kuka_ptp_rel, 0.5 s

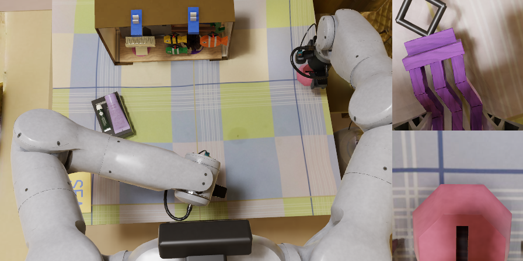R joints -7 -60 -54 -42 46 0 50, 492 -344 24, 0 0 -100, 100 -3 0, 81. L joints 26 -67 23 -119 -141 3 76, 164 4 45, 0 1 -100, -32 -95 0, 30. Camera 91 11 1116, 22 -1 -98, -5 -100 0

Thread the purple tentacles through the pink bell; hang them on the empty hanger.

R: PTP_REL {A1 -1.33, A2 -0.72, A3 0.15, A4 1.74, A5 0.16, A6 -0.60, A7 0.04}
R: GRIP(56.8)
L: GRIP(0.0)
